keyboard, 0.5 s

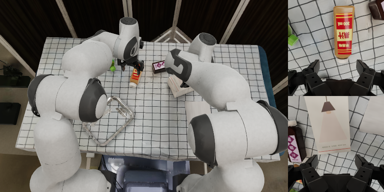R 177 975 509, -17 99 0, 26 5 -96, 76. L -78 1017 578, -3 98 -17, 95 -3 -30, 76. Camera 1133, -1 92 39, 100 1 0

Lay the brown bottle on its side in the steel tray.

R> f1 L> d15 f13 w15
